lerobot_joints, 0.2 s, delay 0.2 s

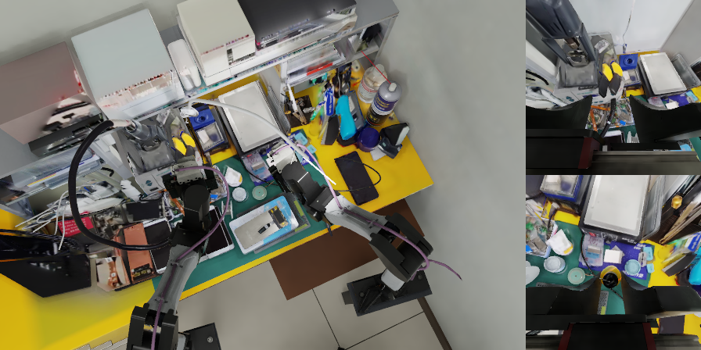R joints 31 99 54 9 13 2, 404 -105 76, 79 22 -57, 34 -94 10, 36. L joints -29 91 57 14 -28 -10, 441 151 181, 95 0 -31, 0 -100 0, 76. Camera 22 52 1463, 26 -7 -96, -27 -96 -1
{"right_j1.pos": 31.4, "right_j2.pos": 99.3, "right_j3.pos": 54.1, "right_j4.pos": 9.3, "right_j5.pos": 12.9, "right_j6.pos": 2.4, "right_grip.pos": 42, "left_j1.pos": -29.2, "left_j2.pos": 91.1, "left_j3.pos": 57.2, "left_j4.pos": 13.5, "left_j5.pos": -27.8, "left_j6.pos": -9.7, "left_grip.pos": 87}

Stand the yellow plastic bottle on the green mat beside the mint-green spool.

{"right_j1.pos": 31.6, "right_j2.pos": 97.8, "right_j3.pos": 54.0, "right_j4.pos": 8.7, "right_j5.pos": 11.8, "right_j6.pos": 3.5, "right_grip.pos": 0, "left_j1.pos": -28.7, "left_j2.pos": 91.8, "left_j3.pos": 56.4, "left_j4.pos": 14.6, "left_j5.pos": -26.6, "left_j6.pos": -8.6, "left_grip.pos": 87}
